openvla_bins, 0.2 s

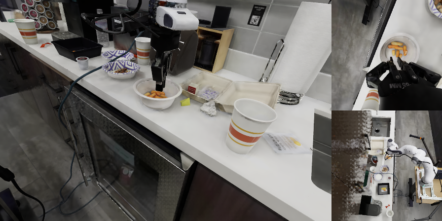R -16 -77 508, -10 81 58, 25 -55 80, 23. Camera 304, 10 -81 -58

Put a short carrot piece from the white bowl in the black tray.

126 133 131 128 128 128 66
